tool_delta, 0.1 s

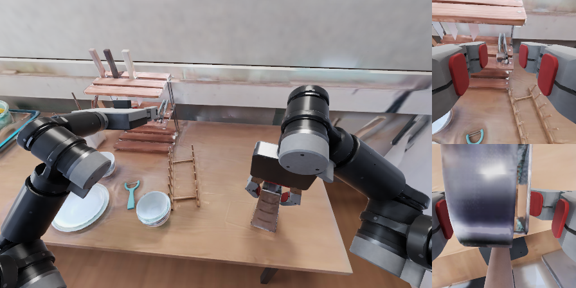R 175 590 347, 8 98 18, 93 -1 -36, 44. L -252 435 600, 7 51 86, 100 0 -8, 57. Base. Camera 741, 0 71 71, 100 0 0

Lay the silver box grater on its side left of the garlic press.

R500500500500500500459 L500500500500500500502 B500500500
